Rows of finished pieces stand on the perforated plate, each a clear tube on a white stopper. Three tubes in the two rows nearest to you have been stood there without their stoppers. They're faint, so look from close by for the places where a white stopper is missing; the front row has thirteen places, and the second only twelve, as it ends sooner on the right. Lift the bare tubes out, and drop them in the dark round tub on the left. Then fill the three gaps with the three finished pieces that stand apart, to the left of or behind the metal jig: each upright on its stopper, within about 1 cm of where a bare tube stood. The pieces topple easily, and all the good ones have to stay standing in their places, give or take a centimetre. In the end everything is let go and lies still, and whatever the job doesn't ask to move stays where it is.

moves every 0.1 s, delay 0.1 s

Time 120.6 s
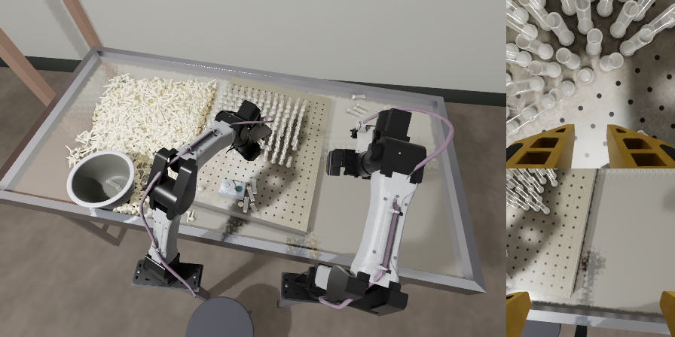C560 R572654342502590543600500494094 L504706383526594523565500424022

L469477491507496498500
L467480489508496498500
L460482484507495499500
L469480490508497499500
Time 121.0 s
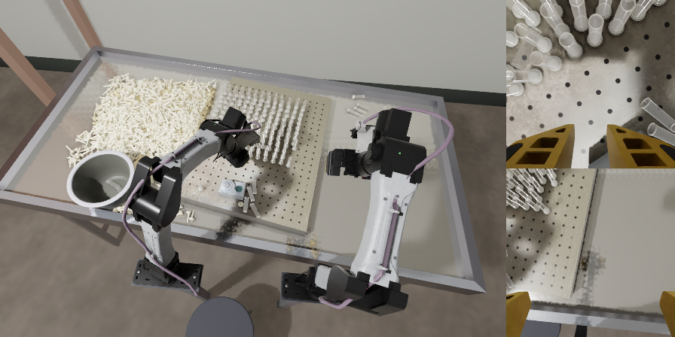C560 R572654342502590543600500494094 L494706376525593525569501428022

L470480491508497499500
L467483488508497499500
L460485484508496499500
L469483490508497499500
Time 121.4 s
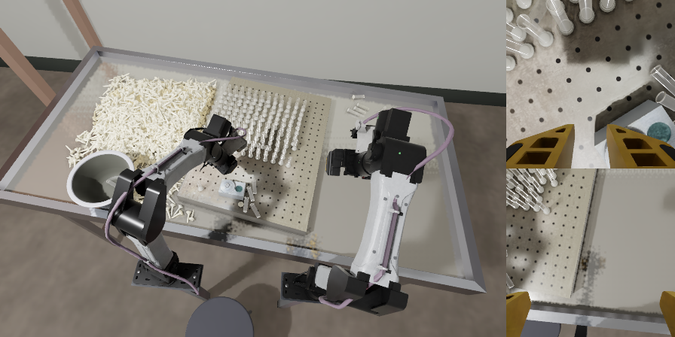C560 R572654342502590543600500494094 L484705370524593528573502431022

L471483490508498499500
L468486487507498499500
L464488484507497499500
L472487489507498499500
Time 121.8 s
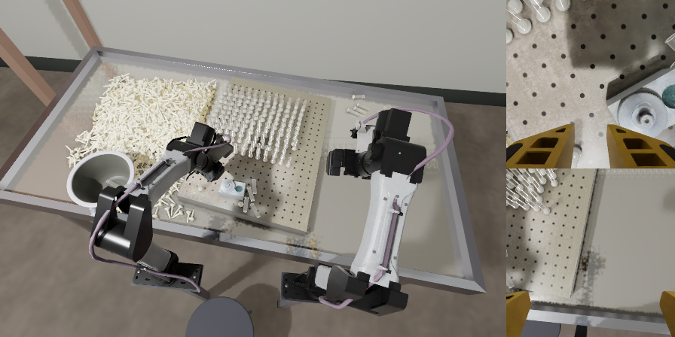C560 R572654342502590543600500494094 L473705364523592532576504435022

L480492492505500499500
L484498494502501500500
L485501494501501500500
L487499496501501500500
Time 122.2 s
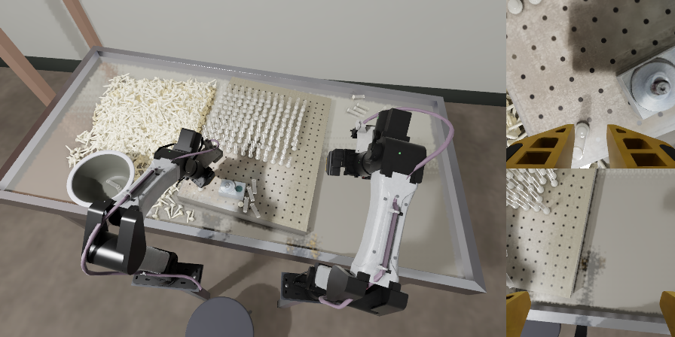C560 R572654342502590543600500494094 L466706360522592532578503437022

L489498496
L490496497502501500500
L491496497
L492495498
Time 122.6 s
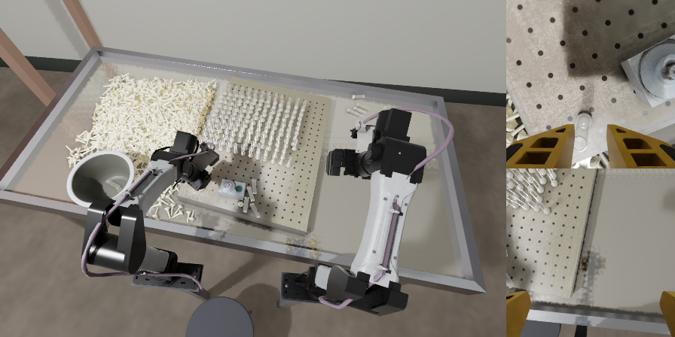C560 R572654342502590543600500494094 L463709358521593529578502437022

L492495497503501500500
L492494498503501500500
L494492501504501500500
L496491501504501499500
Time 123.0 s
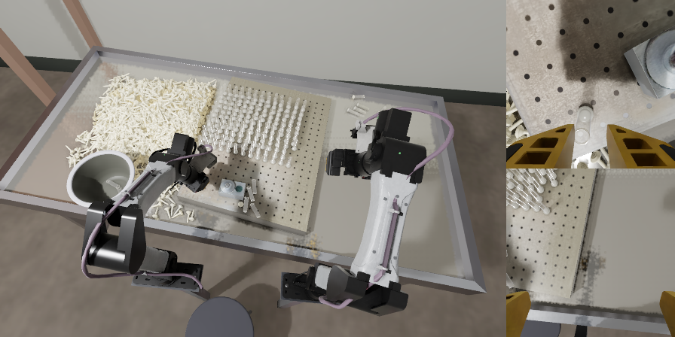C560 R572654342502590543600500494094 L462711357521594527578501437022

L497490501504501499500
L497490502504501499500
L498490502504501500500
L498490502504501500500
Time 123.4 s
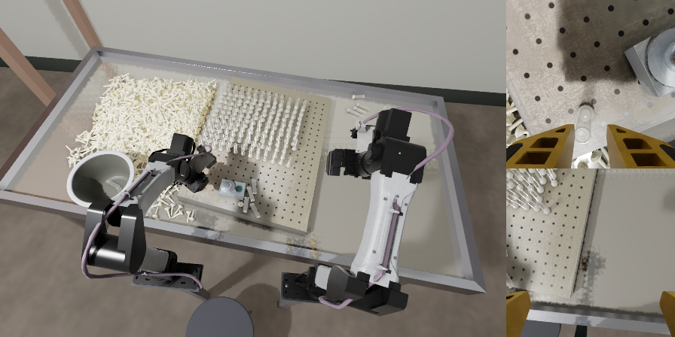C560 R572654342502590543600500494094 L461711357521594527578501437022

L498491501503500500500
L498494501
L499497501
hold
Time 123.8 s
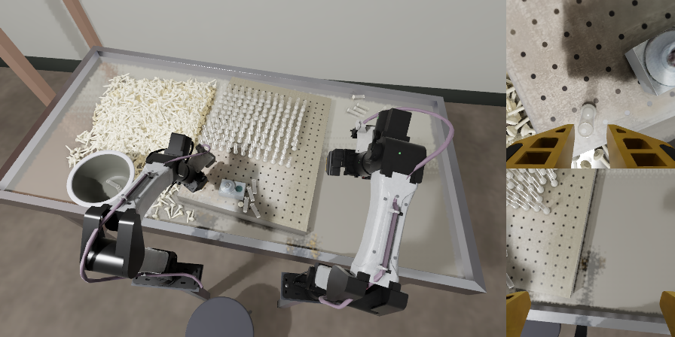C560 R572654342502590543600500494094 L461708357522593530577502437022

hold
L498501502
L496503503500498500500
L496503502
L498506502498499500500
L499509501497500501500
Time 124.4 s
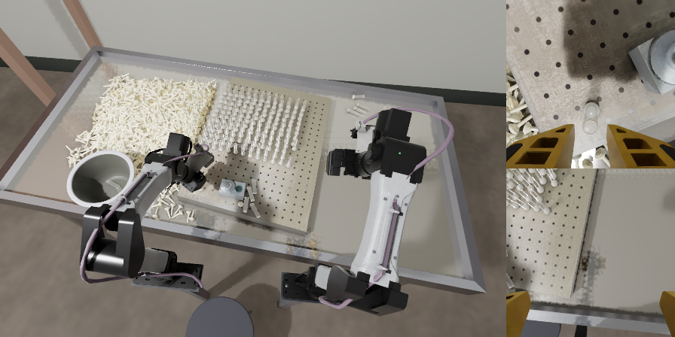C560 R572654342502590543600500494094 L460708357521593530578502438022

L500509501
L500510501497500501500
L500511501497500501500
L500511501497500501500
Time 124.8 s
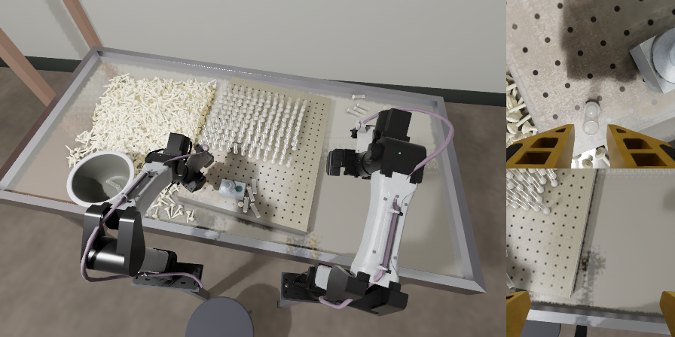C560 R572654342502590543600500494094 L459709357521594529578502438022

L500511501497500501500
L500510502
L500509502
L500509501
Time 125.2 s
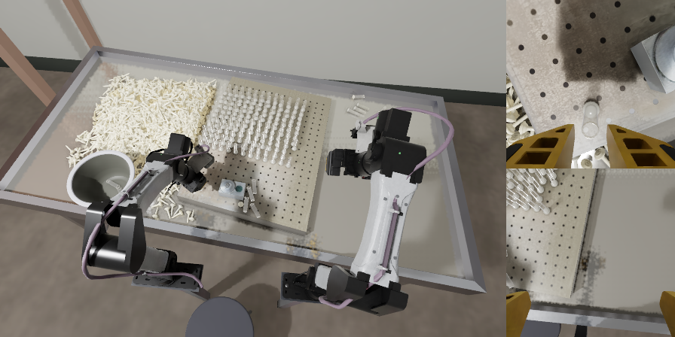C560 R572654342502590543600500494094 L459711357521594527578501437022

L500508501498500500500
L500509501
L500509500
L501508500
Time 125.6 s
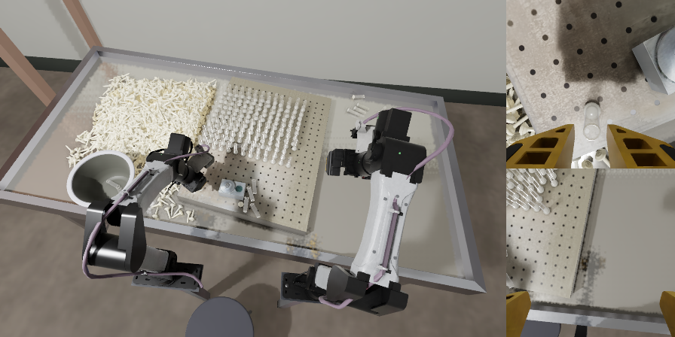C560 R572654342502590543600500494094 L459711357521594527578501437022

L501507500
L501507500
L501506500
L501504500
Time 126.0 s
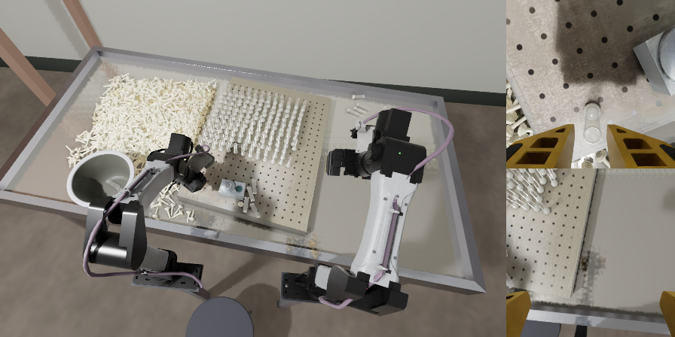C560 R572654342502590543600500494094 L459712357521594526578500437022

L500502499
hold
hold
L500501499499499500487
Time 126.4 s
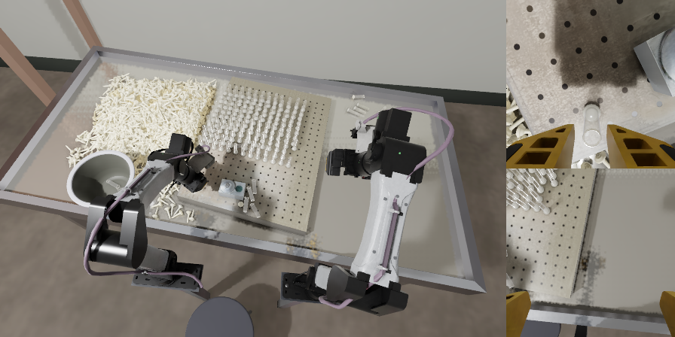C560 R572654342502590543600500494094 L460713357521594526578500437022

L500501500499500500487
L500500500500500500494
hold
hold
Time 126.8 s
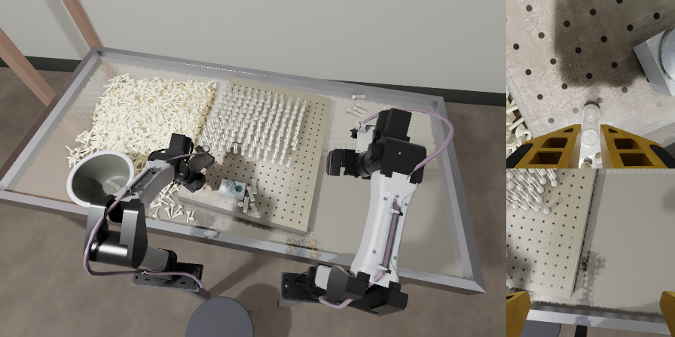C560 R572654342502590543600500494094 L460713357521594526578500437012

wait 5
L500497500
L500494501502500500500
L500485500505500499500
L500476498507500499500
L509469506508502499500
L517467515507504499500
L526473528505506499500
L533479536503507500500
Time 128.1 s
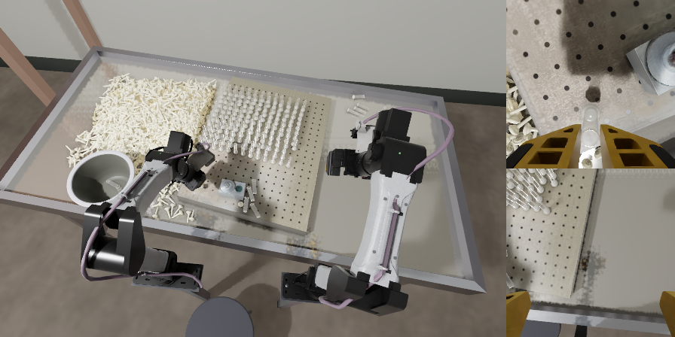C560 R572654342502590543600500494094 L461707359522593529577502436012

L530488531501506500500
L530491530500506500500
L531489533500506500500
L531488532501506500500
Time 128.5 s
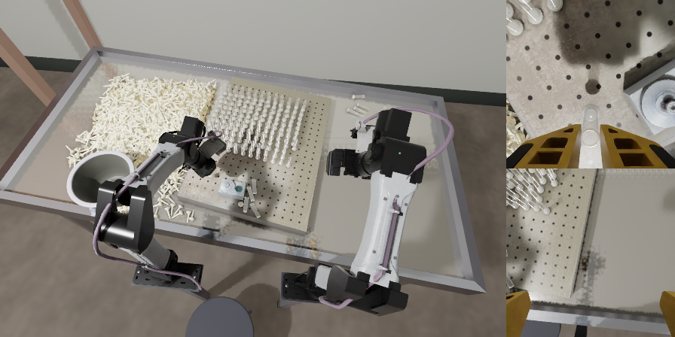C560 R572654342502590543600500494094 L470705369524594526572501431012

L532489532501507500500
L533488532500508500500
L533489532501508500500
L530491529501507499500
